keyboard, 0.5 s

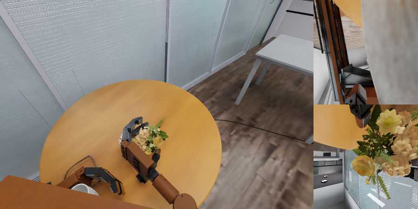R -27 650 379, 72 29 63, 24 75 -62, 94, tips -129 -40 142, -217 -150 89, -161 -166 138, -152 -202 108. L -238 579 86, 50 -5 -86, 70 60 38, 111, tips -132 44 140, -204 168 113, -179 198 112, -150 222 101. Base. Head 11 46. Camera 738, -1 71 71, 100 2 0

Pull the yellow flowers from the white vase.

R> d4 r20 s4 z20 thumb 2 7 4 index -19 -12 -14 middle -29 -21 -14 ring -24 -18 -14 L> a35 r52 w27 k1 z3 thumb 0 -2 1 index -5 4 -4 middle -4 3 -3 ring -3 3 -2 B 0 0 0.1
